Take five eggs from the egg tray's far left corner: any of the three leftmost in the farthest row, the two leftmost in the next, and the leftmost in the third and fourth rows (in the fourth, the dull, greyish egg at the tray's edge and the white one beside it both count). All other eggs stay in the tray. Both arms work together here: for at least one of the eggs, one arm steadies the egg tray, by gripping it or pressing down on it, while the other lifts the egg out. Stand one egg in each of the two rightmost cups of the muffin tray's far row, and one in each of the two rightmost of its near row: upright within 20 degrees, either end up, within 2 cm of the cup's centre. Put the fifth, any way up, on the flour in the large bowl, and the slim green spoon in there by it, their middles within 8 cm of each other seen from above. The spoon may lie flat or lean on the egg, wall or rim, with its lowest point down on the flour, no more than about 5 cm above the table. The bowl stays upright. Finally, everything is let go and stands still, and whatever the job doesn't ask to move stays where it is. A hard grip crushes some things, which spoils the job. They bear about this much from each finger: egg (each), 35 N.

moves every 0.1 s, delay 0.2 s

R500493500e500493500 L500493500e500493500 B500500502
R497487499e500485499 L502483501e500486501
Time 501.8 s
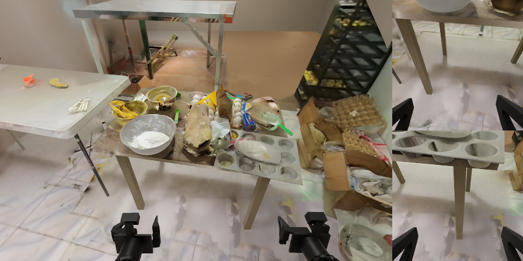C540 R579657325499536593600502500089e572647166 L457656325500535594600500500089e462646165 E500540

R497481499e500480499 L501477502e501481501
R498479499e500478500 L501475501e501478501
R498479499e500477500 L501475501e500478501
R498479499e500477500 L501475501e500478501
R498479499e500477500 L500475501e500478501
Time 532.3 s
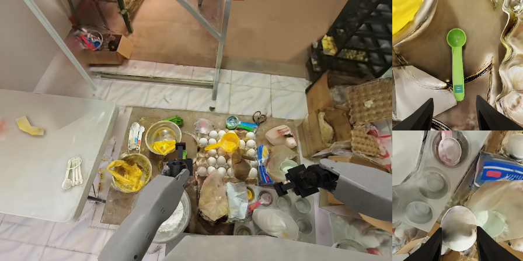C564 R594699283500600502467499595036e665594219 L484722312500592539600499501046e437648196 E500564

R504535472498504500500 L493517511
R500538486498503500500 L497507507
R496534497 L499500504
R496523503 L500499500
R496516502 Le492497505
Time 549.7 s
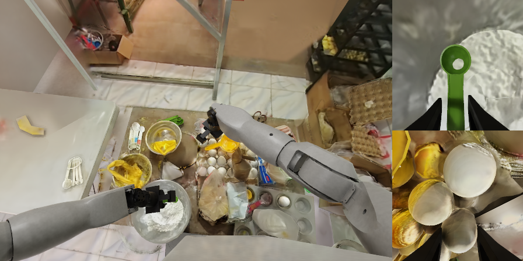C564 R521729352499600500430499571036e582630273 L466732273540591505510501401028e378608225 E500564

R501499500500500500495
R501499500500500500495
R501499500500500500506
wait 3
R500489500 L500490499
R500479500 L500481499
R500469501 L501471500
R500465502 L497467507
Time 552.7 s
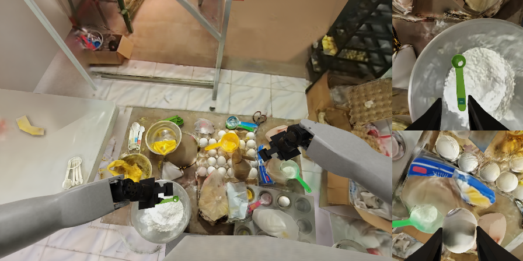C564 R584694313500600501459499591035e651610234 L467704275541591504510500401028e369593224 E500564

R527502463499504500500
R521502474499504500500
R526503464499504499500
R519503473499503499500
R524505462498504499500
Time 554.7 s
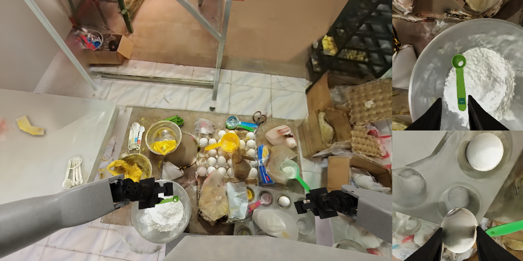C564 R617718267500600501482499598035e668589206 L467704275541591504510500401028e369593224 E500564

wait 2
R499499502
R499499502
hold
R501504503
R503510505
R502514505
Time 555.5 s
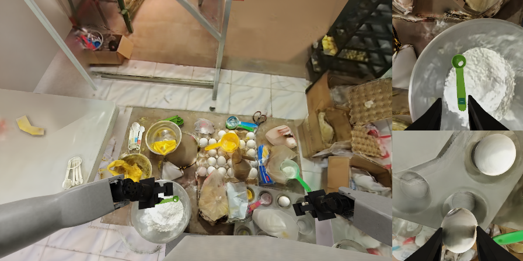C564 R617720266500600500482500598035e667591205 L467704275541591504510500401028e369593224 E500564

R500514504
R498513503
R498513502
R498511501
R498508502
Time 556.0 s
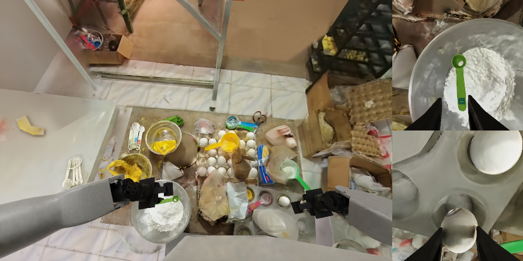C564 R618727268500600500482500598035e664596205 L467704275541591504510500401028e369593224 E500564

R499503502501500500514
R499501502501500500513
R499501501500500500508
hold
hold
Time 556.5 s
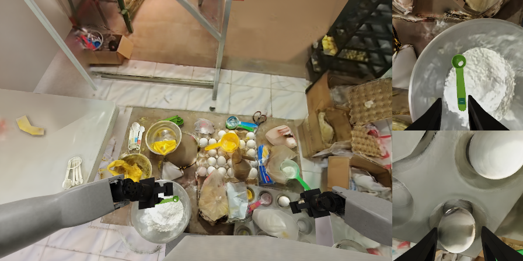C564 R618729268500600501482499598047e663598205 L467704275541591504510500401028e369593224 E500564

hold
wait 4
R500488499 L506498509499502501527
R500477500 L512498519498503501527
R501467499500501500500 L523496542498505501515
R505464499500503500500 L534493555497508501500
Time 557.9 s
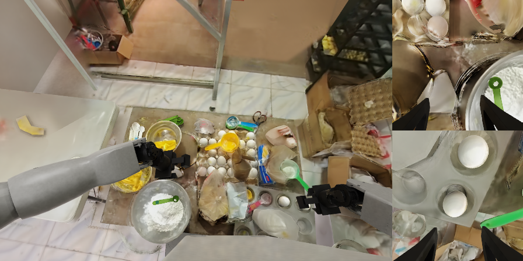C564 R617710271496600499492500600047e670585207 L482700300538592491497491400054e383605245 E500564

R493493514498506501495 L519496530498504501500e523512522
R481490528498509504492 L527495540499505501500
R488491519498506503492 L523495528498505500500
R483493536499509503492 L522496539498505501500
R486497528498508502492 L520495529498505500500
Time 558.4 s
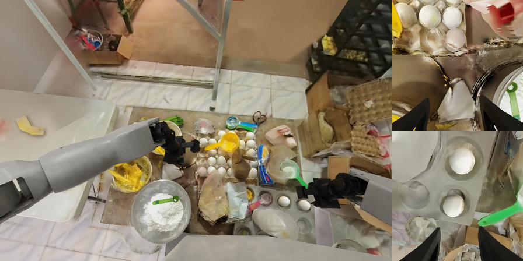C564 R612705274492599493502507600038e669586209 L488701313534593484491486401054e393609257 E500564

R474497545498512504492 L520497539499505502500
R478496530498508503492 L521495529499505500500
R474495546498512504492e476537517 L524496538498505501500
R483495531498508503492 L522495529498505500500
R476497546498512504492e475534522 L522496537498504501500
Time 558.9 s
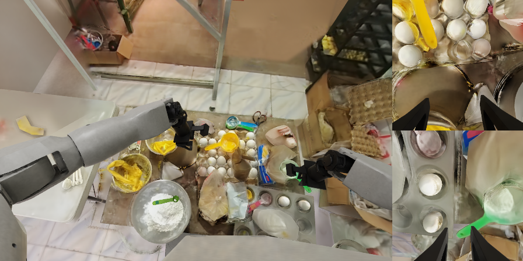C564 R604703289487599489516513598022e662599214 L497700328531592477484481403054e406611271 E500564

R481496532499508503492 L521495530498505501500
R474496545498511504494e473529526 L522501531498505502500
R481496529497508503495 L519501520498505501500
R476496546498512503495 L520505523498504501500e540503515
R482495532499508503495 L517503516498504500500e534503511
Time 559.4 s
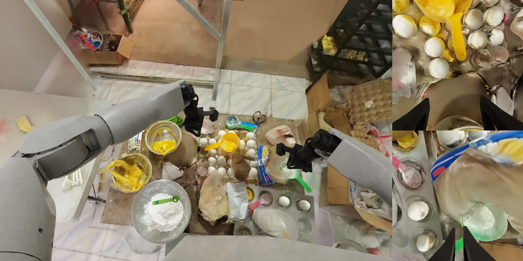C564 R595703307480597487533519593005e652612224 L506700345527592470477476406054e425610284 E500564

R476498543498511504500 L515521513498504501500
R483498526497507503500 L514519502498504500500
R476501541497511503500 L513528500497504502500
R481498528498507503506 L513520498497504501500
R475507536497511503500e465519525 L511526495498502501500
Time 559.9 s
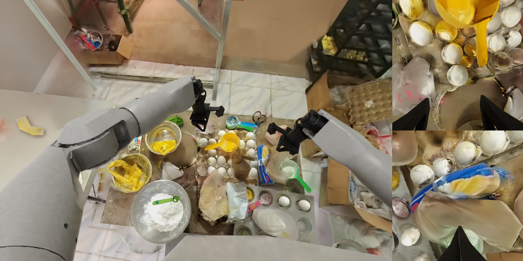C564 R586702324473595486545525586000e640622235 L512706351524591465471473408054e441613289 E500564

R468511542496513505500 L513529489
R463523546495516505500e444525535 L508529488
R457523549495516506500e438522538 L505525486
R460526536496512505500e445517531 L503513492
R467529525497508503500e452513524 L501505497
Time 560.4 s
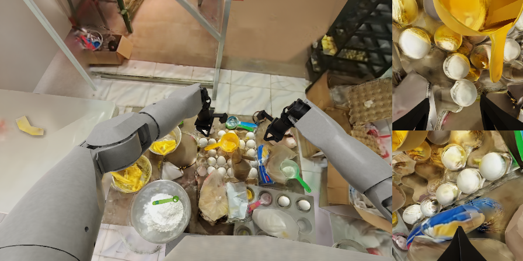C564 R576708339466593486558532575000e626629246 L516717348522590463469470409054e452616288 E500564

R476525510498504502500
R484519501
R496510498
R502503499
R503499500
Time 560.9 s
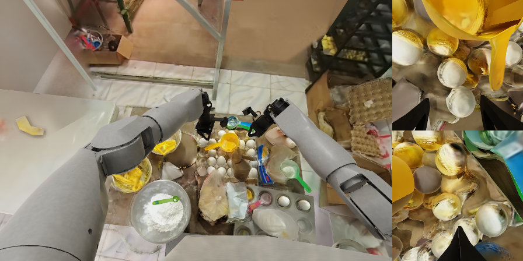C564 R564720347461591486563537568000e608634255 L516720346522590462469470410054e454617287 E500564

R503499500
R503500499
R503500499
R502499500
hold
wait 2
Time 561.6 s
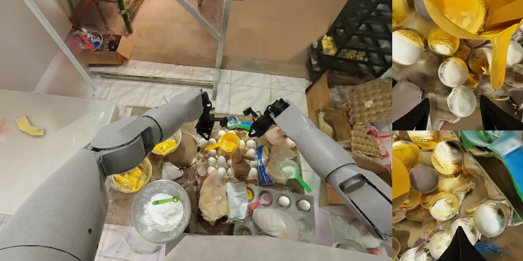C564 R565720347462591486564537568000e607635255 L516720346522590463469470410054e454617287 E500564

R497505501 L505503498
R494510503 L510508496
R491513502 L512511494
R488511502 L513514490
R488510502 L509516489
R490511502 L505517490
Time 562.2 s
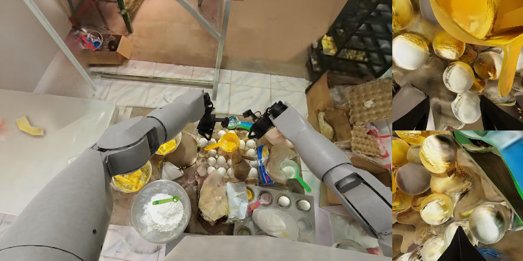C564 R564725347462591486565537567000e605635255 L518723347522590464469471409054e457618287 E500564

R493508501 L503513492
R494505501 L503509494
R495502502 L503504496499501500495
R495501502 L502501498500501500495
R495500503 L502499498500501500492
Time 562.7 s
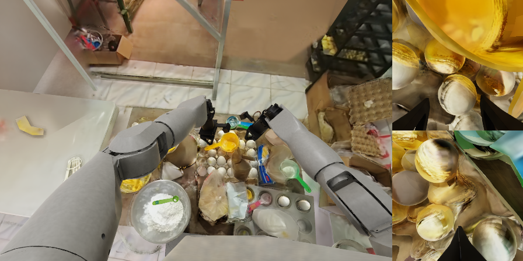C564 R562729347461591486564538566000e601636256 L520729343522590463469470410053e463620285 E500564

R495500502 L502499498500500500492
R495500503 L502499498499500500492
R495500503 L501499499500500500492
R495500503 L500499499500500500492
R495500503 L500499499500500500493
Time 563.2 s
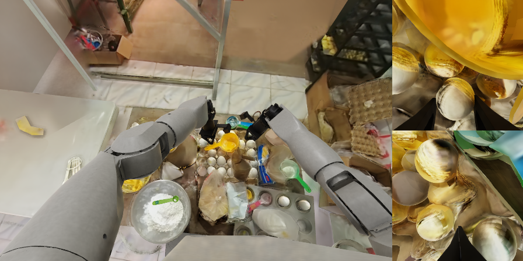C564 R562729347461591486564538566000e601636257 L521729343522590463468471410039e464620285 E500564

R496500503 L501499499499500500495
R495500503 L501499499499500500495
R495500503 L500499500500500500506
R495500503
R495500503
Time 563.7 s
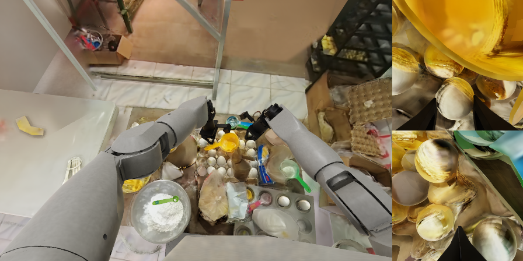C564 R562729347461591486564538566000e601636257 L521729343522590463469470410037e464620285 E500564

R496500503
R495500503
R495500503
R495500503
R495500502
R495501502 L498490504
R495500503 L496481508
R495500503 L495471510
R496500503 L489465515
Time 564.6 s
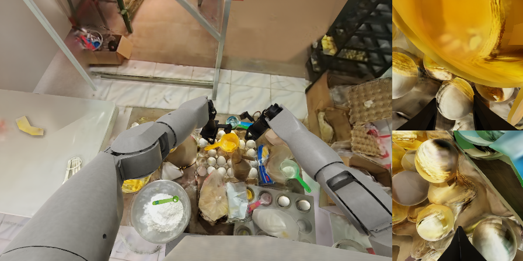C564 R562729347461591486564538566000e601636257 L522728342522590462467470410037e462620285 E500564

R496500503 L489452514
R496500503 L490442509
R496500503 L487445498501498499500
R496500502 L486465497
R495500503 L481470488500498500500
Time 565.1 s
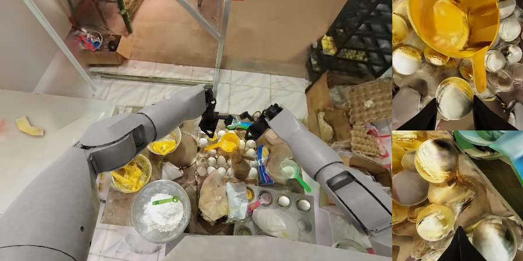C564 R562729347461591486564538566000e601636257 L519709344522590462468470410037e447615288 E500564

R496500503 L485481489
R496500503 L486487476499497500500e467502483
R496500503 L482496479500494500500e469505481
R496500503 L482497463499494499500
R496500503 L477501471500495501500
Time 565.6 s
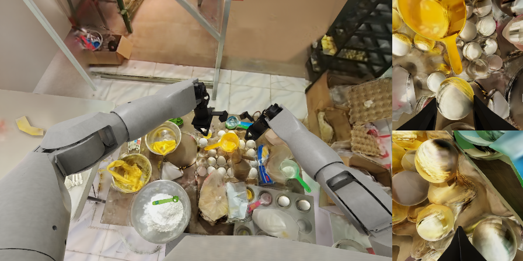C564 R562729347461591486564538566000e601636257 L513696338525590464473471408037e427612284 E500564

R500491504 L472499465499494501500
R500491504 L479499474500494500500
R503484504e505499496 L476495461500493499500
R507475504501498500540e511497496 L465498450500490500500
R508469504501497500540 L460497434498489499500e444498441
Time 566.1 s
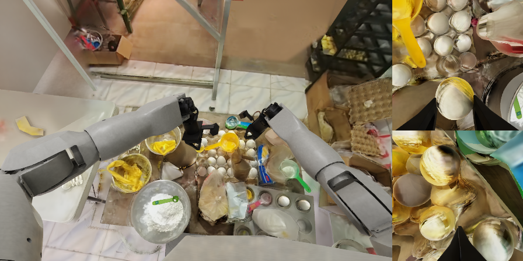C564 R562726347462591486563537568000e603635256 L502697323527591468483472406037e409613270 E500564

R504460506504487501540 L450501429498488501500e441493433
R497452508507478501522 L448502426499487501500e442487429
R483451512509473502510 L449499421499487500500e443480427
R471456515510472502500 L449498420499487500500e445472426
R456470512510472502500 L448501418498487501500e449466427
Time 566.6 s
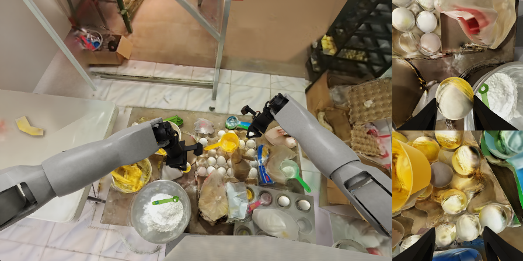C564 R561709348464591482543533584053e610632258 L486697297533590472498471404037e389611248 E500564

R445482507508472503500 L446504416498487501500e452460428
R438488505508471503500 L452514422498490501500e463465439
R435489505508471503500 L458524427499494501500e472471449
R439495505508472503500 L469533442499497501500e485484464
R444502504508472503500 L479537459e496497477
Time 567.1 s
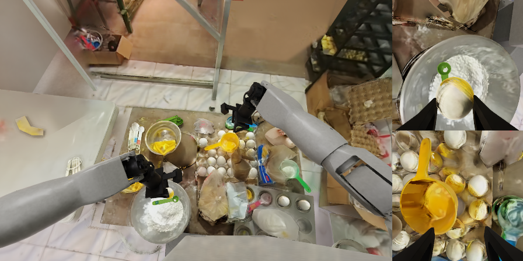C564 R536702349471593479494520598053e604628268 L470701272536590477511472405037e375603227 E500564

R452515500507473502500 L490528480
R457524496507474502500 L501518498
R468526494504484501500 L505505508
R478525494502493500500 L502501506
R488521496 L501498504
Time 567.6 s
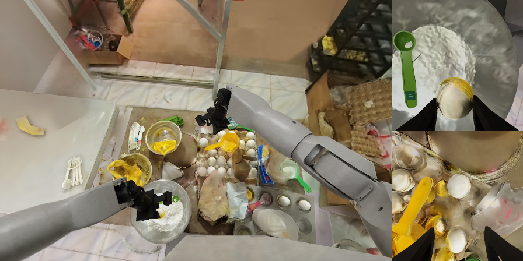C564 R514711347477595478451508587053e588627275 L464714259536590475513469406037e373602219 E500564

R494517497 L501498504
R497509497 L500498504
R498503498 L500498504
R498499499 L500498504
R497498500 L500498503
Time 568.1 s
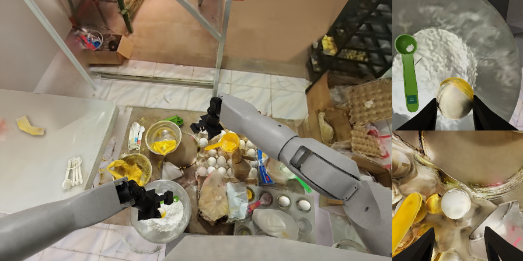C564 R512719346478595479451508587053e582629275 L464714259536590475513469406037e373602219 E500564

R497498500 L500499502
R498498500
R498498500
R499498501
hold
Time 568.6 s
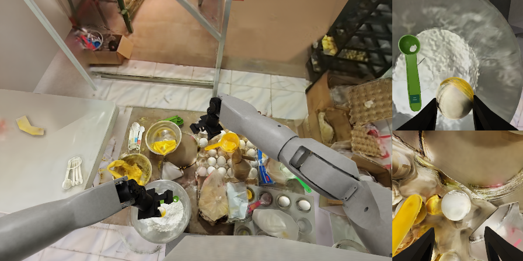C564 R512718346478595479451508587053e582629275 L464714260536590476513470406037e373602219 E500564

R499498501
hold
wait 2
R500505497 L500506501
R498510493 L501513503
R497514492 L501518501
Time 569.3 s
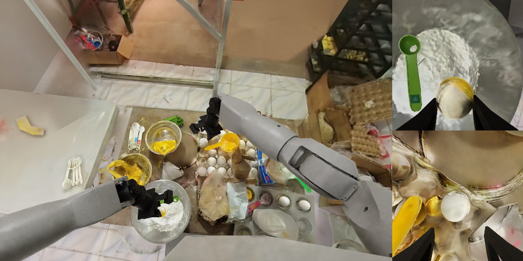C564 R511719346478595479450508586053e581629275 L464714260536590476513470406037e374603219 E500564

R495517491 L504518500
R495517492 L503515497
R495515493 L501511497
R495511495 L501505497
R497509496 L501502497
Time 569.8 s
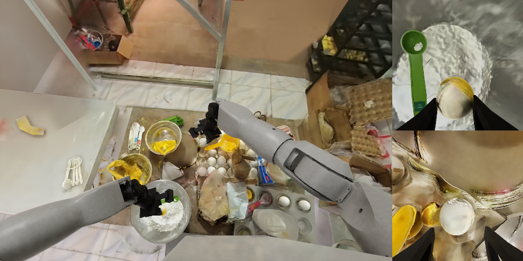C564 R510726344478595479450507587053e578630274 L464722262536590477513470405037e377607220 E500564

R498505497500499500495 L500501497499499500515
R499502498500500500495 L500501498499499500515
R499500498500500500492 L500500499500500500510
R500500498499500500492
R500500498499500500492 L501499498
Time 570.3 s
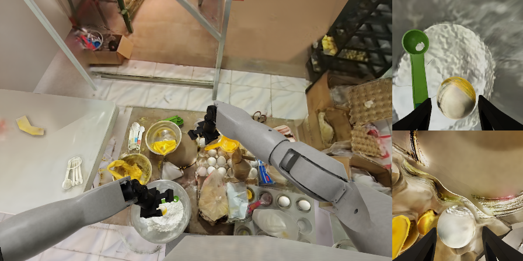C564 R509728344478595479450507586047e576630273 L464723263536591477513471405050e377607220 E500564

R499500499500500501492 L500499498
R499499499500500501492
R500500498500500500493
R501500498500500500495
R500500499500500500495
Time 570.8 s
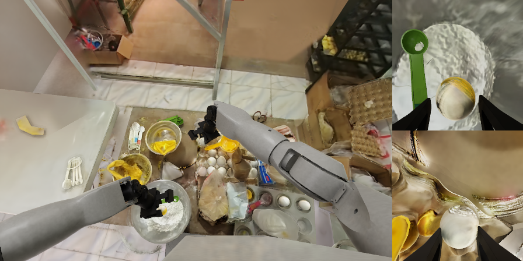C564 R509728343478595479450508586036e576630273 L464723262536590477513471405051e377607220 E500564

R501499500500500500506
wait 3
R503490502 L500490500
R505481504 L501481500
R507471507 L501473500
R507466509 L494471502
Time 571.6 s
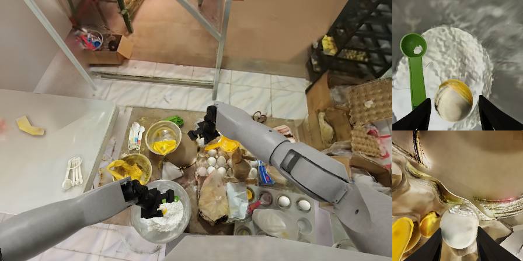C564 R509726342479595478449508585036e579630273 L466720261537590477512470405051e376606220 E500564

R504452509501503500500 L486468503
R502440508501504500500 L481466501
R511439507501504501500 L477466500
R524444507501505501500 L475468500
R549465504501505500500 L480475500
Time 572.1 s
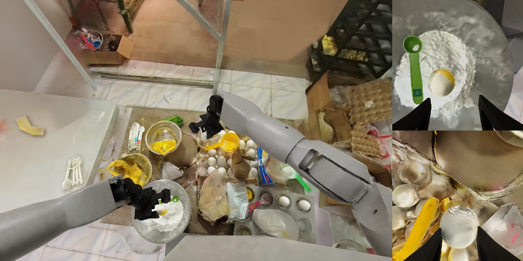C564 R511707343478595478452509587036e590629273 L462707261537590477512470405051e370597218 E500564

R568482503501505499500 L486481500
R579495498500506499500 L493490501
R579499491499506499500 L500494501
R574499481499506499500 L502497502
R569498474500505499500 L501497502
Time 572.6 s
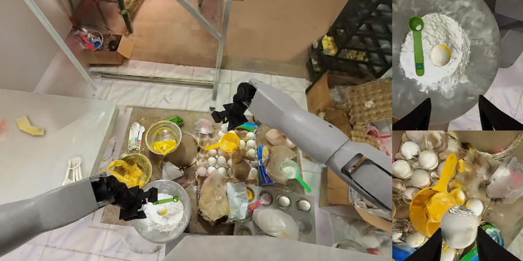C564 R537694345475595482461507592036e612624267 L453699260535591477514471405051e365587216 E500564

R563498462500505500500 L501497502
R560500454499505500500 L501498502
R541501464499503500500e536488465 L501498502
R539502461499503499500e535485463 L501498502
R523500473 L500498501
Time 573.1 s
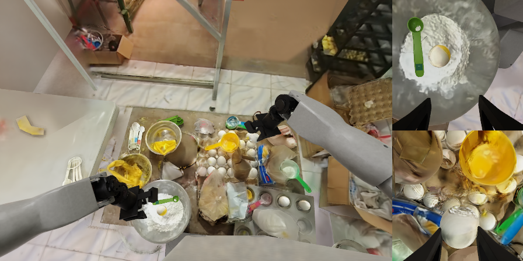C564 R569694329474595483469508595036e637619249 L454698260536591477513470405051e365587216 E500564

R526499466499503500500
R521499477
R526499464499503500500
R520501473
R523501462499502500500
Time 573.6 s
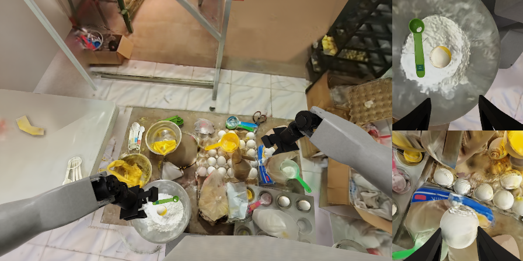C564 R579694317473595485473507596036e649613236 L454698260536591477513470405051e365587216 E500564

R518500473
R519501461499502499500
R515501470
R516500460499502500500
R514500468
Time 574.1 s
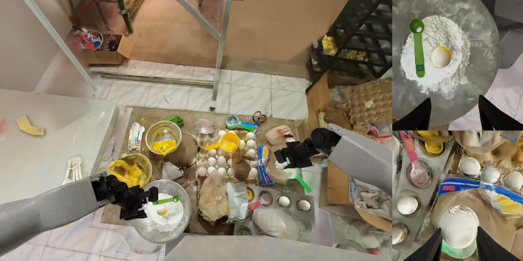C564 R588695302473595487477507597036e658604225 L454698260536590477513470405051e365587216 E500564

R515502458498503499500
R511502467499503499500
R511502458499502500500
R510501466
R512502456498502500500
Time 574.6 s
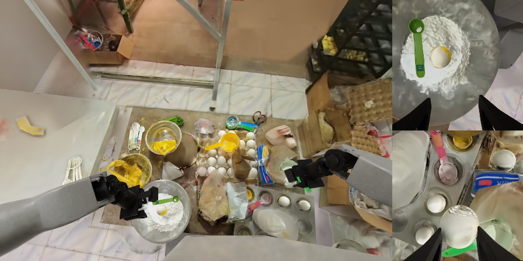C564 R594696286472595488481507598036e666592215 L454698260536590477513470405051e365587216 E500564

R510501466
R511501457498503499500
R509501467e508477489
R511501456499502500500
R508502465
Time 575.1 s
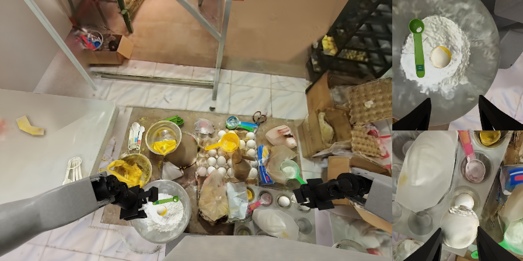C564 R599697268471595489486507599036e672580209 L454698260536590477513470405051e365587216 E500564

R513502451497502499500
R509501466
R511501453498502500500
R515503443500504500500
R516504438498504500500
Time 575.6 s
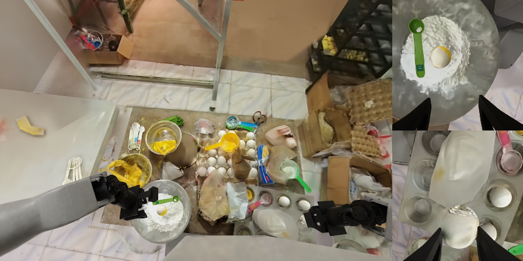C564 R604699251471595491490506599036e675567207 L454698260536590477513470405051e365587216 E500564

R516507440496503499500
R507520469499503500500
R503533488500503501500
R499539500501503501500
R494536500
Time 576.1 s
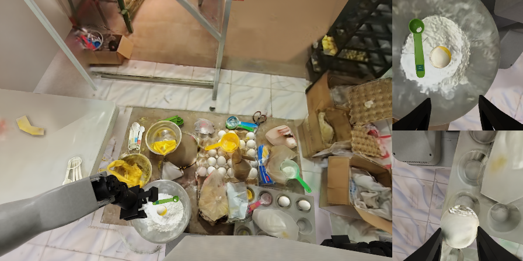C564 R611706226471595490496509600036e676560206 L454698260536590477513470405051e365587216 E500564

R494525502
R495517504
R498508504
R499503504
R499499504
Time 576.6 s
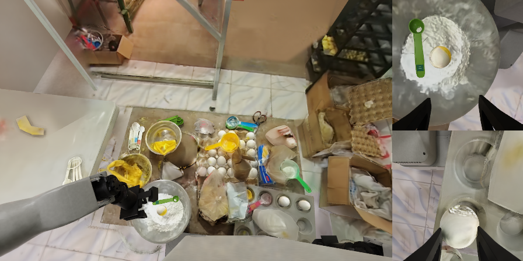C564 R610720226470595492499508600036e673574199 L454698260536590477513470405051e365587216 E500564

R499499504
R499499503
R499499503
hold
hold
hold
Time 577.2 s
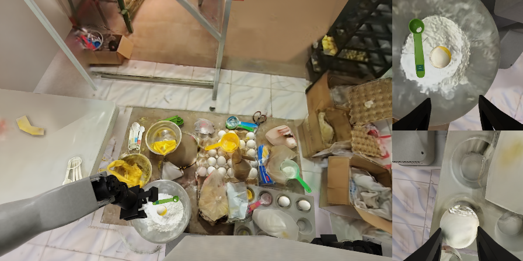C564 R610720227470595492498508600036e673575199 L454698260536590477513470405051e365587216 E500564

hold
R503504499
R506510497
R505514498
R502514499
R499513501
R498512501
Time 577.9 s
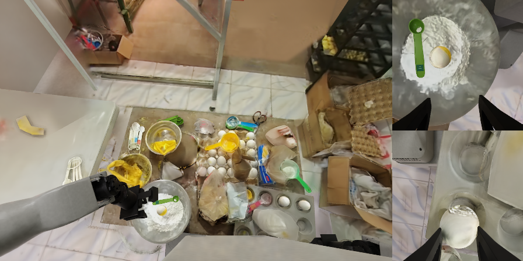C564 R612725227470595492498507600036e671578198 L454698260536590477513470405051e365587216 E500564

R499510501
R499508500
R499503500500499500514
R500502499500500499512
R499501499500500500508
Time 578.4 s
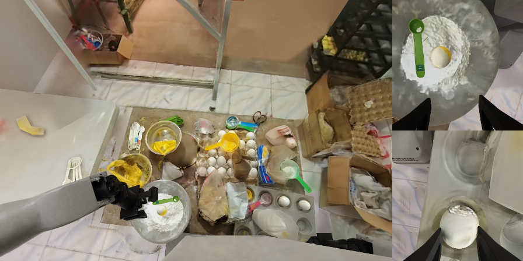C564 R612729227470595492498507600038e670583197 L454698260536590477513470405051e365587216 E500564

hold
hold
hold
hold
hold
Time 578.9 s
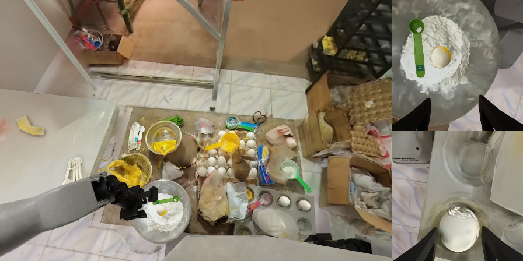C564 R611729227470595492498507600047e670583197 L454698260536590477513470405051e365587216 E500564

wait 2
R500489499
R500478499
R500467500
R503463497500499499500
R501456498501496498500
R498449500501493497500
R483458513501491497507
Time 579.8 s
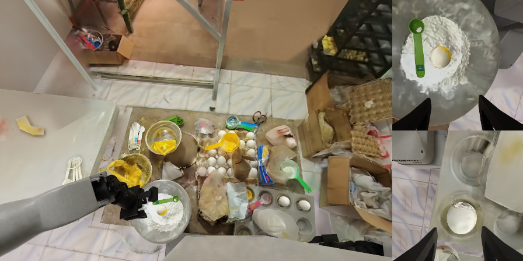C564 R611715227471595492495506600047e673573200 L454698260536590477513470405051e365587216 E500564

R470472524502491497507
R449484538504491498500
R440489540503491500500
R453493531503495502500
R458493531503496501500
